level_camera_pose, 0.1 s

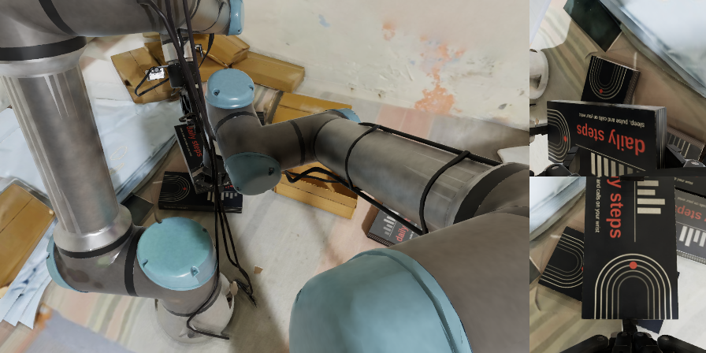R -105 608 532, -16 97 19, 91 8 40, 1. L -174 584 695, 16 84 -52, -37 54 75, 88. Camera 702, 0 73 68, 100 0 0
R474652383484597519591508540001 L457646424516584448463554575088

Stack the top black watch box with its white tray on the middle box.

R487636381485597518591506541000 L470631420518583447463556574087
